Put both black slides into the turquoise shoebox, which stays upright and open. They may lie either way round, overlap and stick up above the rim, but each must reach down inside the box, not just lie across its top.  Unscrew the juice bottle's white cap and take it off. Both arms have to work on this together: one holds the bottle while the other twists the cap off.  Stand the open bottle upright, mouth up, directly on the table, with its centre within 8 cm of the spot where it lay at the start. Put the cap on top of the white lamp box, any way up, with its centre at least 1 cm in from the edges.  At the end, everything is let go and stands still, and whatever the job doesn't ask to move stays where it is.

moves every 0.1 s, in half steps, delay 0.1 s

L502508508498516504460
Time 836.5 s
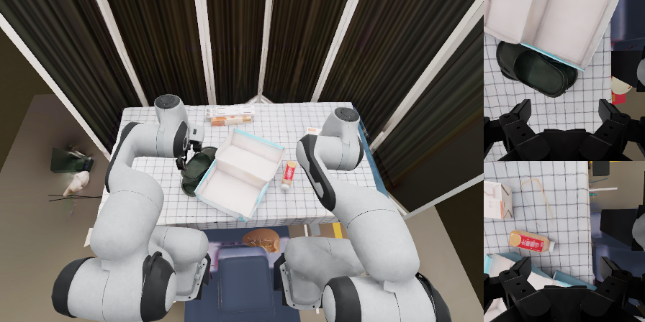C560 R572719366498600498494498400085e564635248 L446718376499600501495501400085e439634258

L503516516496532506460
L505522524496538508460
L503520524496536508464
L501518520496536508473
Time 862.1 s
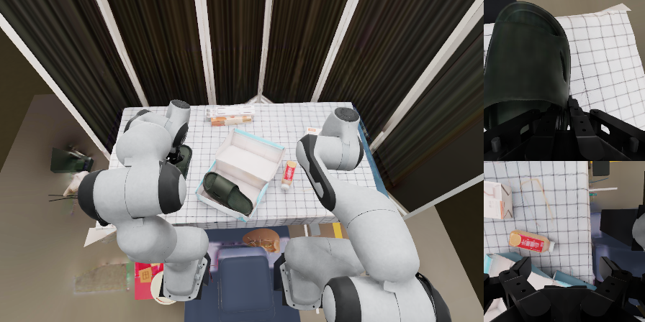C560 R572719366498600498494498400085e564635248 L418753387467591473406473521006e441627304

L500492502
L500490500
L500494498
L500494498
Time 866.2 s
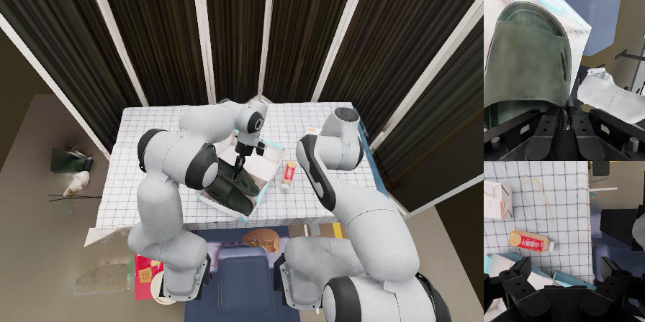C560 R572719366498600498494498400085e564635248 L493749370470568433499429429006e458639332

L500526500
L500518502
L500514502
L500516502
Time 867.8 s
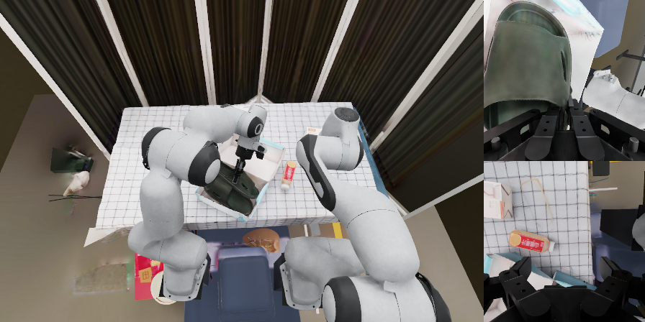C560 R572719366498600498494498400085e564635248 L494755370470568433499429429006e459640335

L502498504502498500530
L509478519500500500528
L516460533498500500519
L520440541498500500511
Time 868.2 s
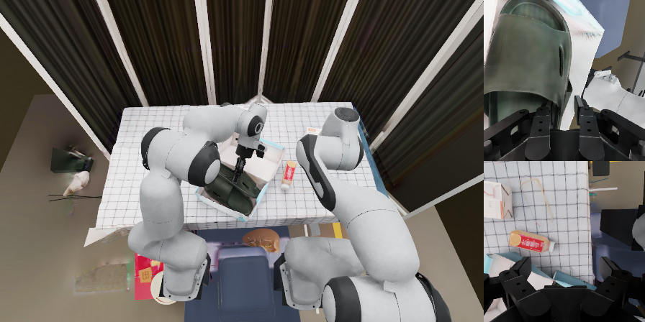C560 R572719366498600498494498400085e564635248 L495751374470568433500430428034e459640335

L516438535
L509434519
L506428508
L502454500
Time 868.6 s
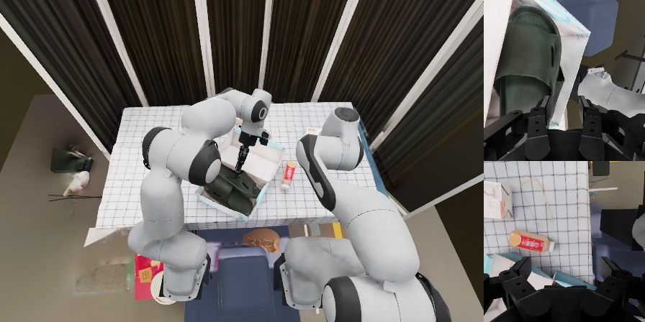C560 R572719366498600498494498400085e564635248 L497737379470568433500430429036e460640335

L502486500
L502510498
L504508500
hold
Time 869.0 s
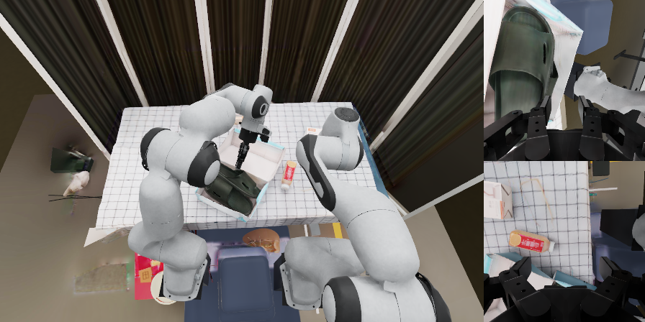C560 R572719366498600498494498400085e564635248 L497736378470568433500430429036e459640334

hold
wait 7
R502500500e502500500
R510500503502496498500e510500499
R522502507504492494500e524500497
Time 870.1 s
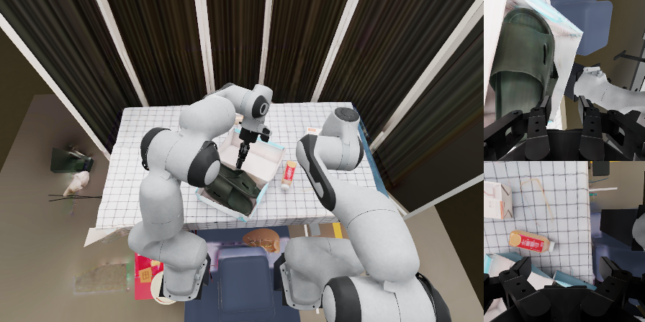C560 R573719366499600499495499400085e566635248 L498736379470568433500430429036e459640334

R531506512506488492500e538502498
R537510514507486490500e548502499
R543512519509482490500e556504499
R545516525511478489500e566506502
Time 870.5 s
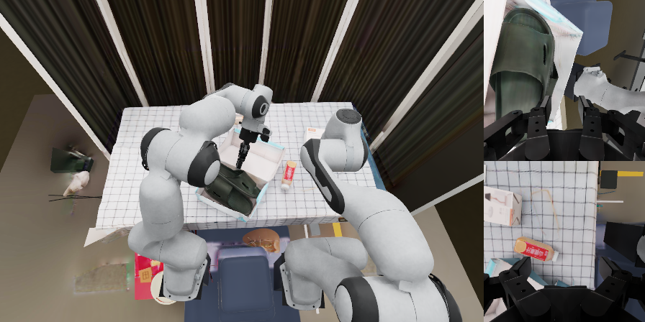C560 R580720369506600504506503400085e574635248 L498736379470568433500430429036e459640334

R542524529511476489500e574508506
R538532532511472487500e579510513
R532536536511468489500e581512519
R522544537511466489500e583516525
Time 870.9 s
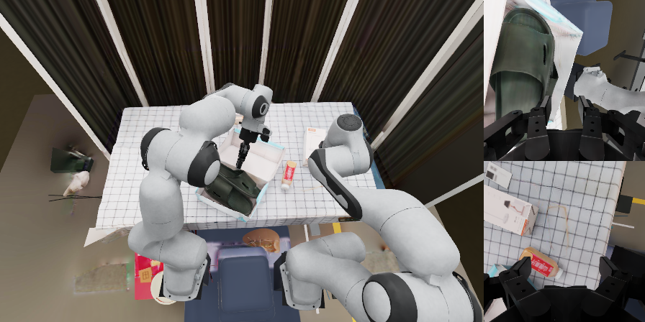C560 R588726376513598513527509404085e588637251 L498736379470568433500430429036e459640334

R512550539511464489500e582518531
R500558540511460491500e582520539
R488564535510458493500e578522543
R476568531508458494500e571524546
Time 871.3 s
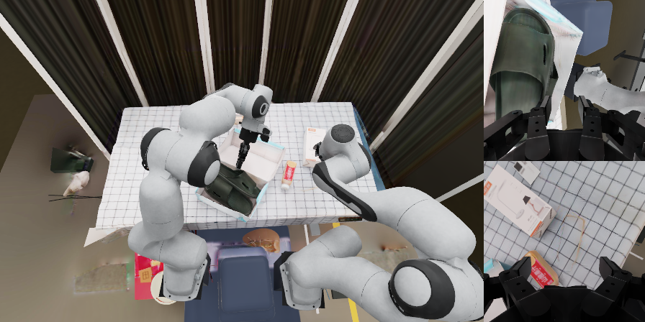C560 R588739384514596525558513419085e604641260 L498736379470568433500430429036e459640334

R463570524508458494500e567524550
R455568519506458496500e559524556
R449568511506458498500e553524553
R446566503506460498500e545524551
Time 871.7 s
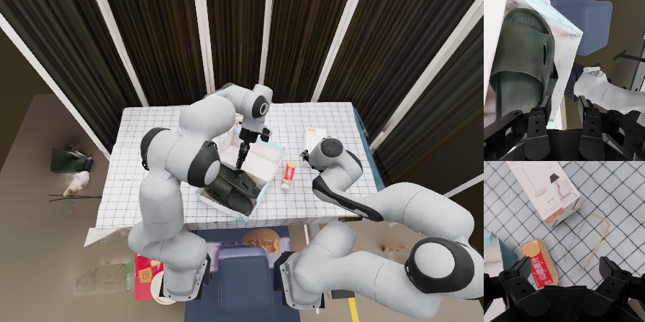C560 R579751387509594532578513439085e614644269 L498736379470568433500430429036e459640334

R444560495506462500500e539522548
R446554491504466500500e531520544
R457544489502472502500e526518538
R463536488502478502500e520514531
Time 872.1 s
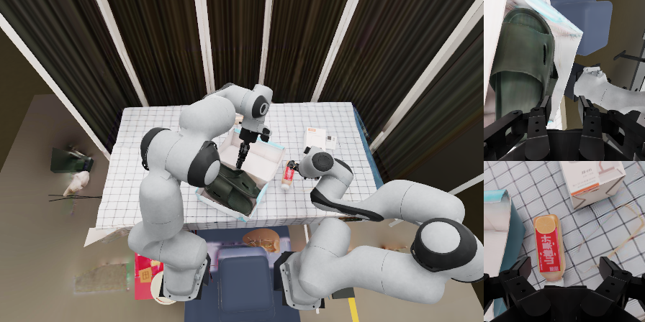C560 R568762386501593536591514461085e621648277 L498736379470568433500430429036e459640334

R471526488502484502500e513510521
R484516493502490500500e507506512
R496506500e504504506
hold
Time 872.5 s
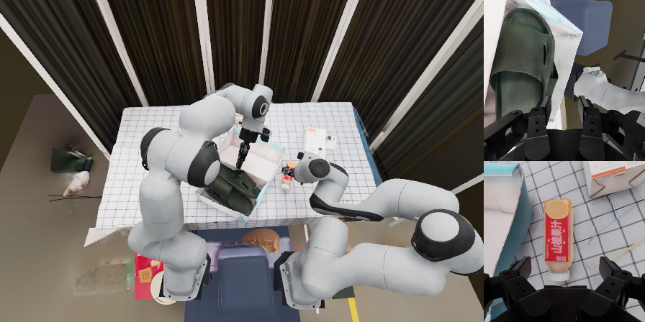C560 R564766384497593537594515469085e623649281 L498736379470568433500430429036e459640334

hold
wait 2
R495528512502500502500
R491556521502500504500
R489556521
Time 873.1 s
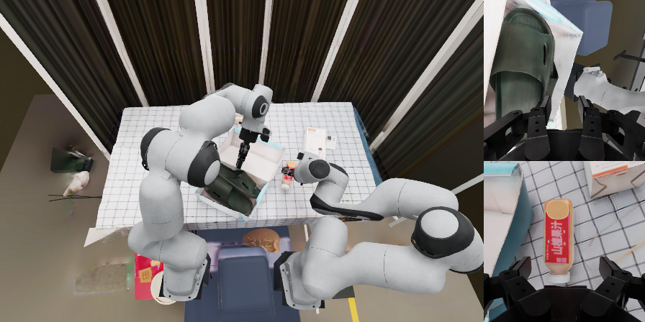C560 R563771385495593537593517469085e624651286 L498736379470568433500430429036e459640334

R491544521
R497538516
R499544512
R501534516500500498500
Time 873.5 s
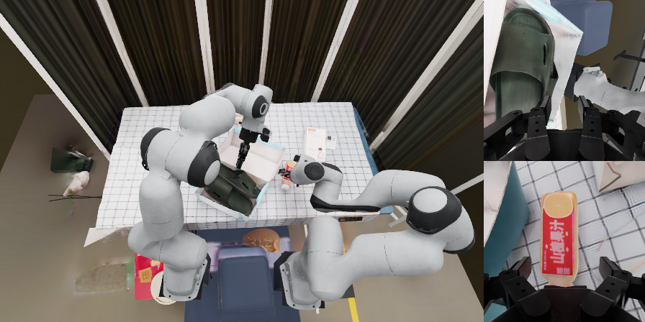C560 R562780388495593537593517469085e627655298 L498736379470568433500430429036e459640334

R505522516498500494500
R507518512498500494500
R503514510
R504508506498500498500
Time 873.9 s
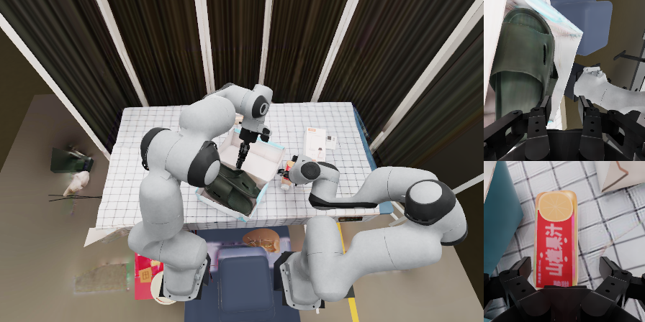C560 R563784391498593536594514469085e628658303 L498736379470568433500430429036e459640334

R506506506498500496500e493496514
R507506510498500492500
R507506512497500490500
R507506512496502492500
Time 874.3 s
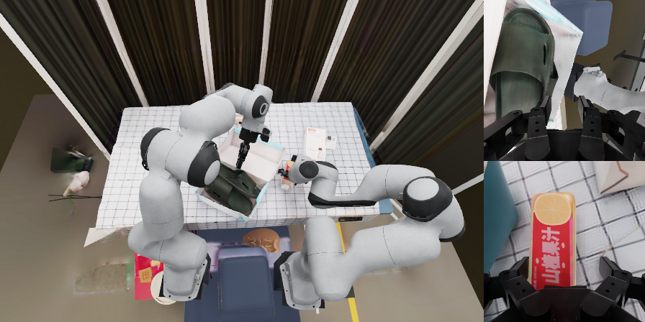C560 R564786393502594535595509469085e628659305 L498736379470568433500430429036e459640334

R504504506
R504502502
hold
hold
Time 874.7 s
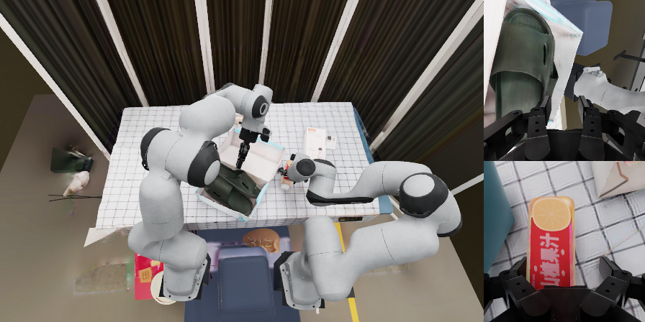C560 R564786393504594534594508468085e626658308 L498736379470568433500430429036e459640334

hold
R508498498498500492460
R514498495495502484460
R510496495495502486460
R502498496498502496460
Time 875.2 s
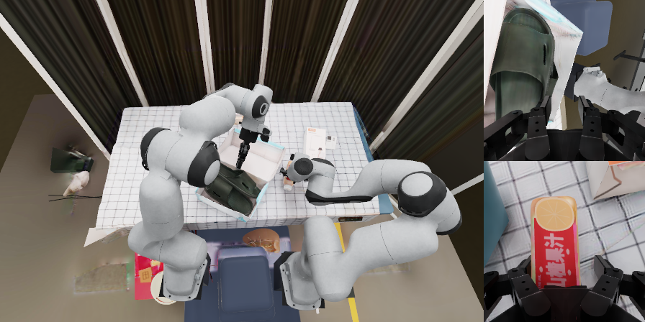C560 R566786393511594532595500468063e625656308 L498736379470568433500430429036e459640334

R502500498500500500460
R508502498500500500460
R506496498500500500460
R506490496500500500460
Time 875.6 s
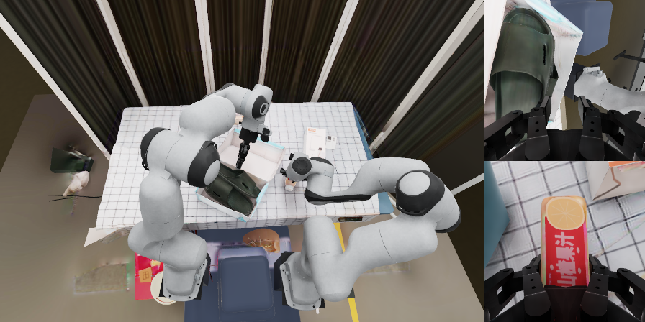C560 R566786393510594532595501468050e623654307 L498736379470568433500430429036e459640334

R514452495500500500460
R518414493
R516432495
R506478492
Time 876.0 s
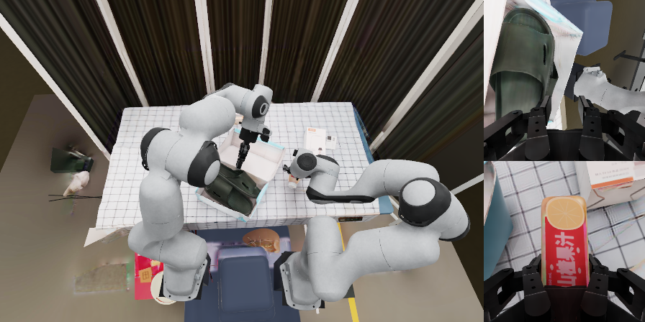C560 R570774392511594533594500467050e620649301 L498736379470568433500430429036e459640334

R494506498
R498500504
R502496504
hold
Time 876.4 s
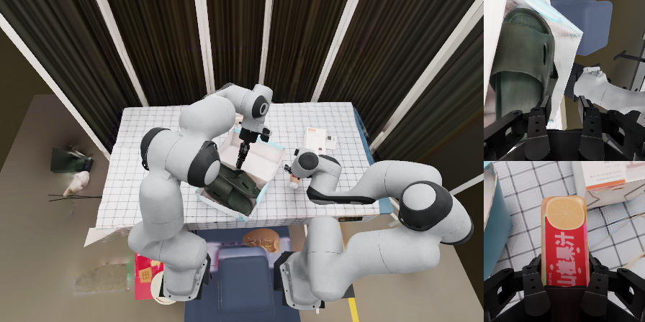C560 R569775392510594532595501468050e619647298 L498736379470568433500430429036e459640334

hold
R500496500491508510490 L520496501506504496524
R500492496483516521490 L538492504511508491524
R500490498476516527490 L552490503515512489521
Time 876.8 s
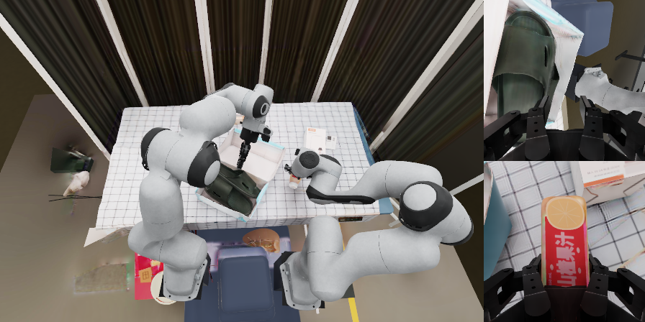C560 R569775391505596526592505461050e621649297 L502735379471571436496432427048e460639333

R502490496478514527490 L546490501515510491512
R498492494477514525490 L544494503513508489500
R498490496478516525490 L544492503513508489500
R500490496477516525490 L546490503513510489500
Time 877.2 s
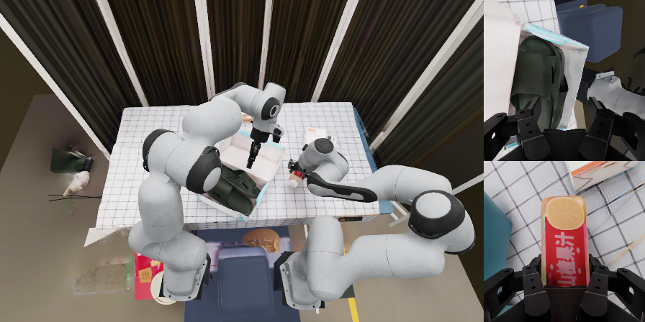C560 R570774390489599510585515449050e628656294 L511733380472579445486440421060e461638329

R498490496478516527490 L548490503515510491500
R498490496478514527490 L546492503515510491500
R498490496478514527490 L546492505513508489500
R498490496476516527490 L546494505513510489500
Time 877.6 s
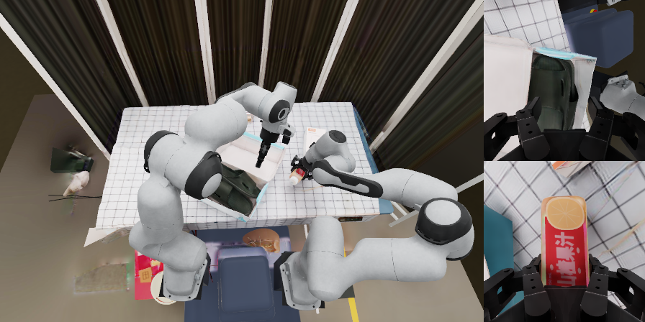C560 R569772389471596497574521436050e635664292 L522731381475586455476450417060e462637326

R500490496478516527490 L546494503513510489500
R498490496478516527490 L548496503515510491500
R496490496478516527490 L548498503515510491500
R498490496478514527490 L548500505513510491500
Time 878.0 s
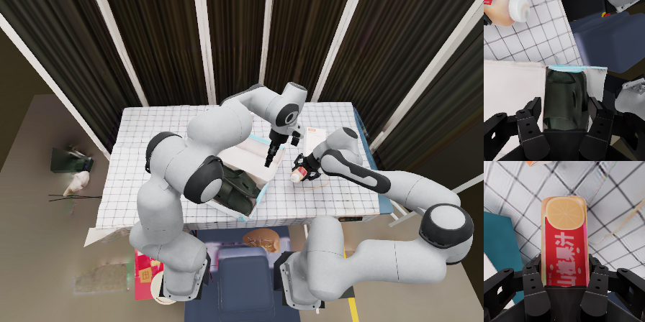C560 R569771388453587488560522423050e639672291 L532730381479591466466460415060e463636324

R500490496478514527490 L550502505513508489500
R498490496478516527490 L552506507513508489500
R498488498478516527490 L552510505515510489500
R496488496478516527490 L552514503515510491500
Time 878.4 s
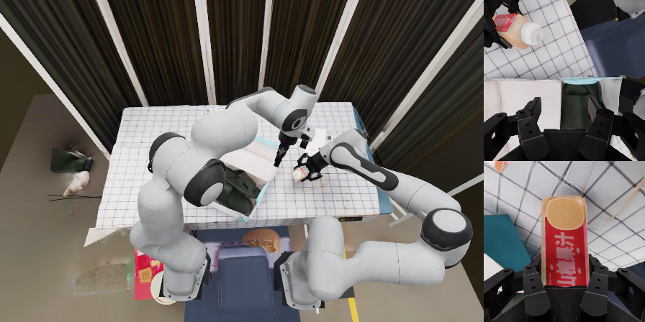C560 R570769387435574482546519414050e643680290 L543731382484596475458471414060e465636323

R498488496478516527490 L554514503513510491500
R498488496478516527490 L552516505513508491500
R498488496478516529490 L554520507513508491500
R498486496478516529490 L552520505513508491500
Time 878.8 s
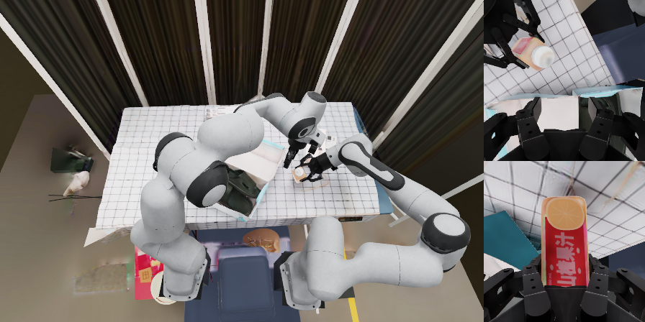C560 R570768386420557480532512406050e645688288 L554734383490598485450482415060e468637324

R498488496478518527490 L552522503513508491500
R498488494478516525490 L550520505513508491500
R498492496483512523490 L540518504510506493500
R498494498487508517490 L530512504506504494500
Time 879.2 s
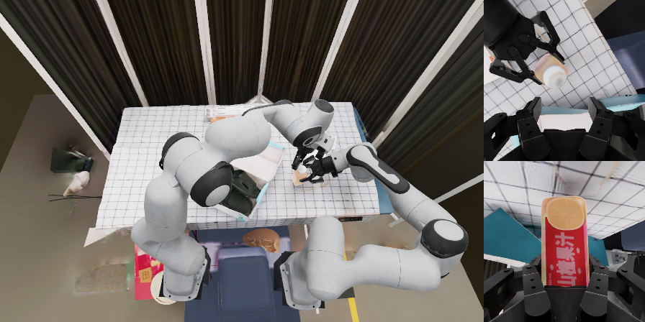C560 R570767384410540483519503402050e647695285 L564738383495600493445492417060e471639325

R498506502493506510490 L522508503506504496500
R498512500 L520506503504504498500
R496516500498500504490 L518506501504504498500
R496514500 L516506503504502496500
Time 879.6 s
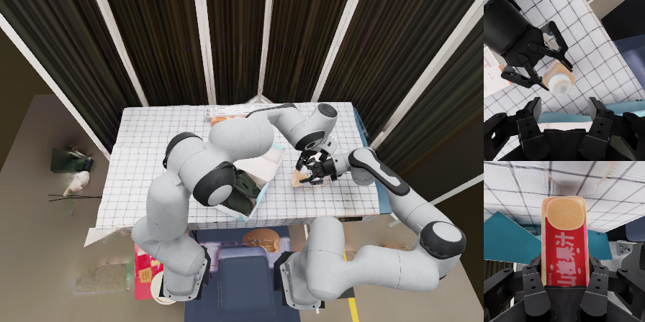C560 R570769384408535485516500401050e647698285 L568740384497600496442495418060e472640326

R498512502 L512506505
R500510502500500502490 L510506501504502498500
R498510500 L512506501
R496510500 L512504501
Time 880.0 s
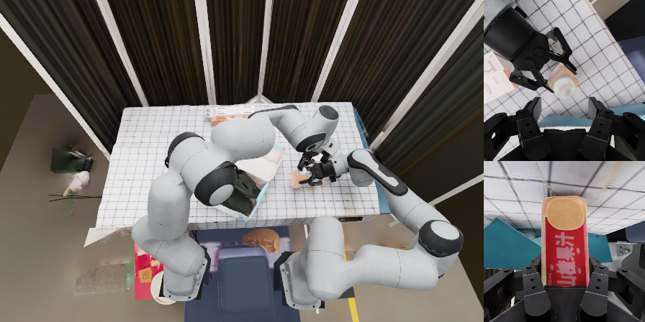C560 R570772384407535485516500401050e647700286 L571741384499600499441498419060e473641326

R496504500 L506502502
hold
hold
hold
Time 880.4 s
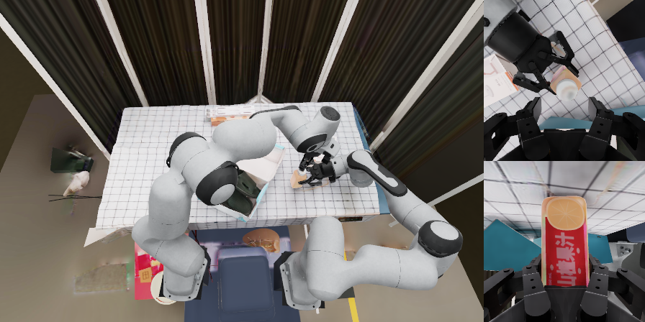C560 R569773384407534484516500401050e647700286 L571741384499600499441498419060e474642327

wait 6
L500526498
L498546498
L500556498
L502530500
L502516500
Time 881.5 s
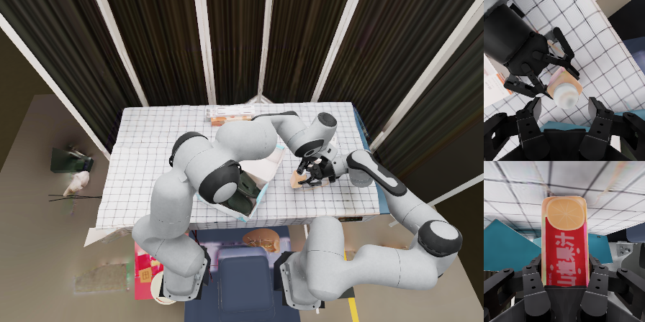C560 R569773384407534484516500401050e648701286 L571750384499600499441498419060e475643329

L502518498
L500528498
L502524500
L502516502
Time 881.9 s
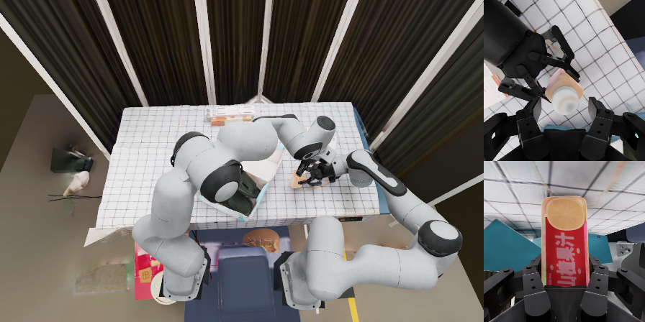C560 R569773384407534484516500401050e648701286 L571753383499600499441498419060e476644329

L502514500
L502518500
L502518500
L502512500
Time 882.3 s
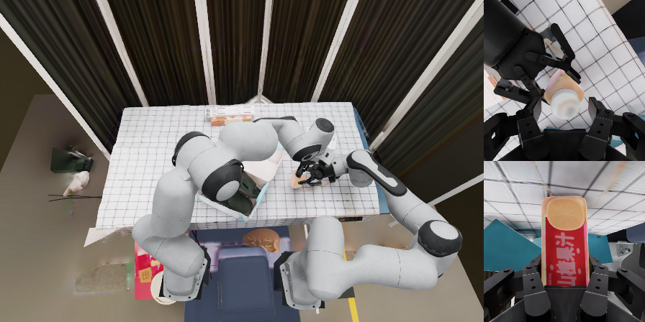C560 R569773384407534484516500401050e648701286 L571756383499600499441498419060e476645330

L502506500
hold
hold
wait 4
L500498500500500498460
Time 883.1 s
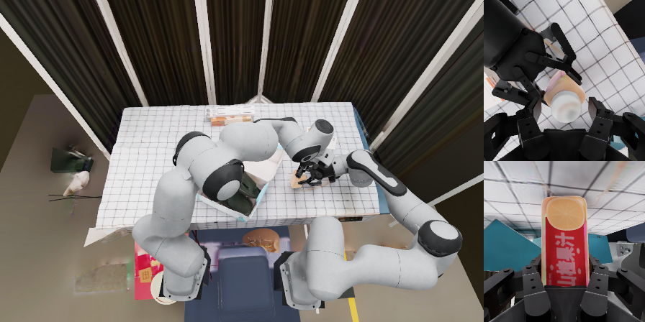C560 R569773384407534484516500401050e648701286 L571757383499600499441498419060e477645330

L500498500500500498460
L498500498500500500460
L498500498500500500460
L500498500500500500461
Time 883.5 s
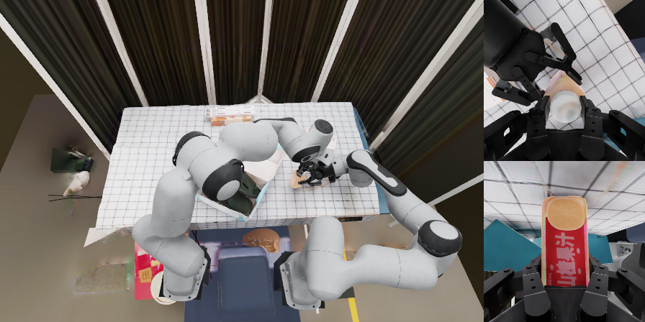C560 R569773385407534485516500401050e648701286 L571757383499600499441499419036e477645330

L500498500500500500464
L500498500500454500464
L500500500500406500464
L500500498500390500490
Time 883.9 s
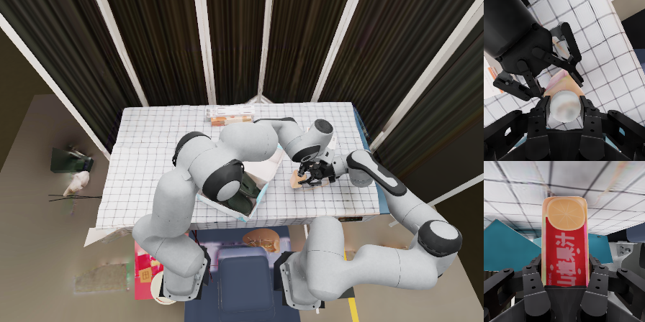C560 R569773385407534484516500401050e648701286 L571757384500600499473499404036e477645329

L500500496500392500490
L500500496500392500490
L500498496500392500490
L500498496500392500490
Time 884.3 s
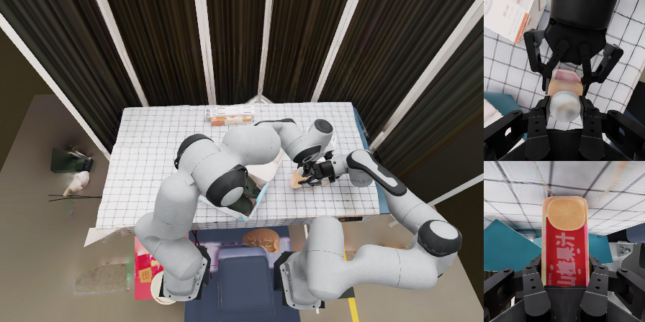C560 R569773385407534484517500401050e648701286 L571757384500600499552499415036e479644326

L500498496500392500490
L500498496500392500490
L500500496500392500490
L500504496500392502490
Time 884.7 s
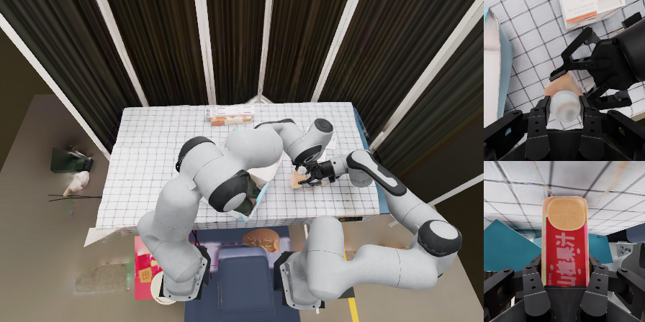C560 R569773385407534484516500401050e648701286 L571755384501600500598499481036e481643323

L500504496498392502490
L500498496498420500490
L502494496500452500490
L502484496500466500490
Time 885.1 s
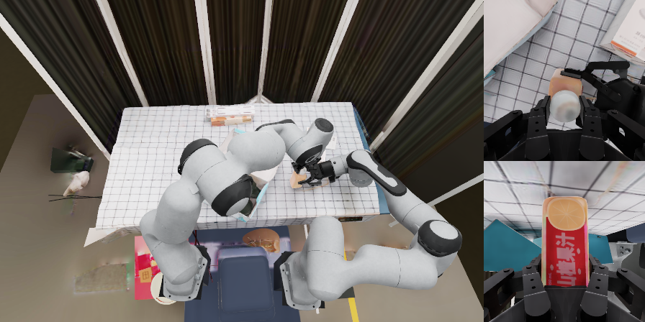C560 R569773385407534484517500401050e648701286 L571755384500600500591500542036e482643321

L502474496500472500490
L502460496498482500490
L500456496498490500490
L498474498
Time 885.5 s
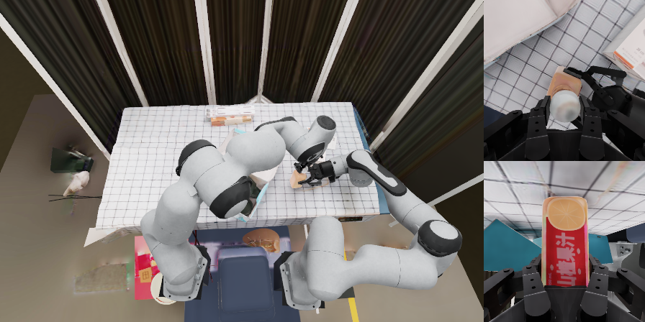C560 R569773385407534484517500401050e648701286 L572748384500600500585500553036e481642319

L498492498
L500504496
hold
hold
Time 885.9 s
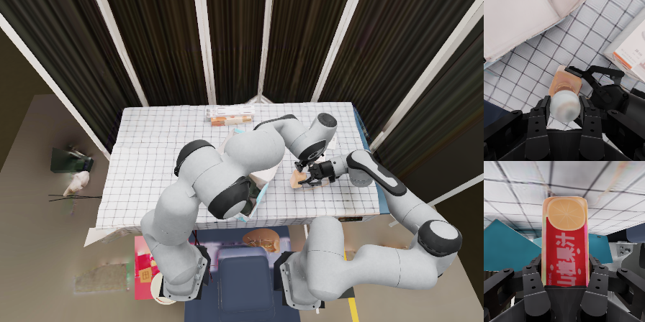C560 R569773385407534484517500401050e648701286 L572748384500600500585500553036e480641319

hold
hold
hold
R500500498498502500536 L515502525502500498490
R500500498498502500536 L531502552
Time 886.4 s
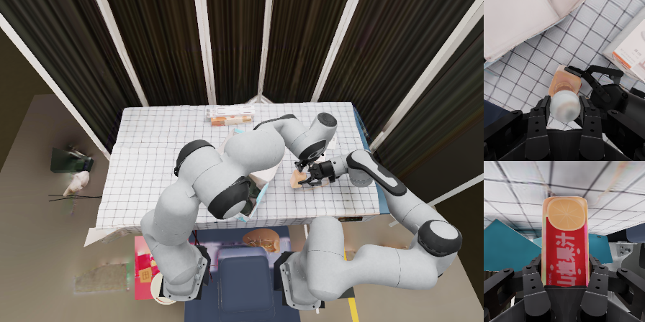C560 R569773385407534485516500401050e648701286 L572747385501600500585499553036e482643320

R500500498500500500536 L538506562502500496490
R502494502502500500528 L539508558502500496490
R504492504500502500519 L539502554
R504494504500502500510 L537500554502500496490
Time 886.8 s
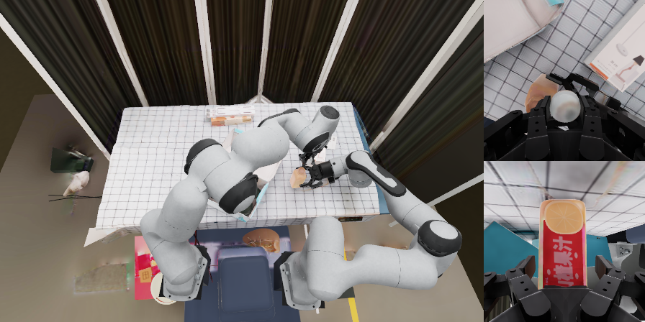C560 R569774384407534484516499401084e648701286 L580748397504600503585496553036e487649325

R526486506 L537506556502500498490
R546476509 L537508558502500496490
R556472509 L537506554502500498490
R554472505e498482498 L533522552502500498490
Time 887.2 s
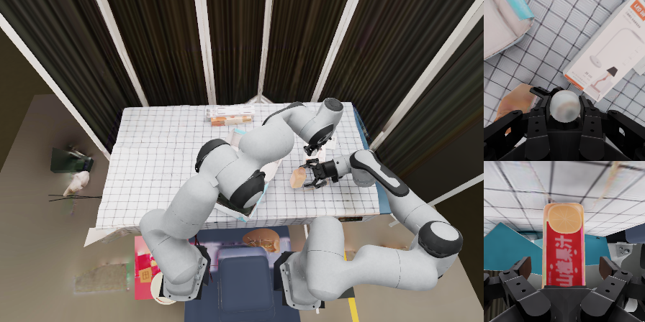C560 R576772385407535485516500401085e647700285 L587749408506600505585493553036e493658331

R550476503e498482500 L531538548
R548476503 L528544542502500498490
R549478493 L520550531
R543484485 L513548521
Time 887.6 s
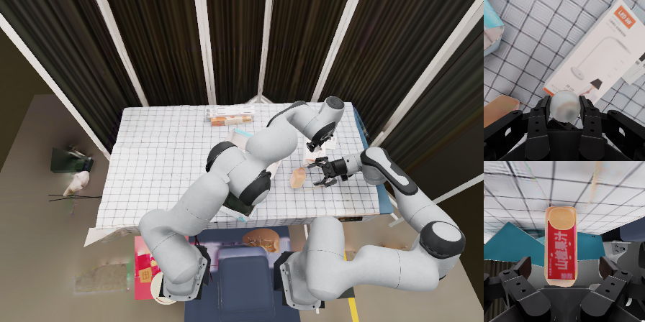C560 R585769385407535485516499401085e647698284 L592757416506600506585492553036e498669337

R541486482 L511548517
R531488490 L509538517
R522488493 L505526510
R522490493 L502520506
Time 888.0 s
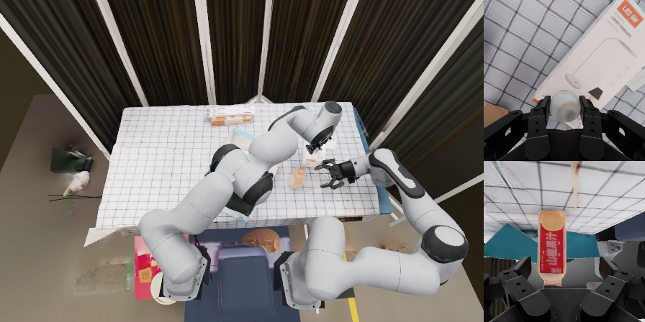C560 R591769382407534485516499401085e647697281 L593765418506600506585492553036e500675339

R525490489 L502520502
R523490491 L502520504
R516490493 L502516504
R514490497 L502514504
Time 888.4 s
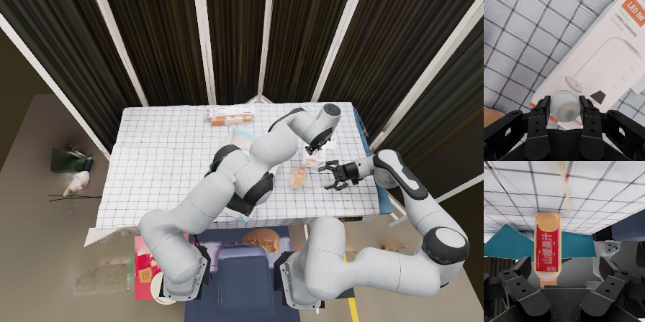C560 R595768380407534485516499401085e647697280 L594769419506600506585492553036e501677340

R516490495 L502514504
R516490495 L502514504
R514490495 L502510504
R506490498 L502506502
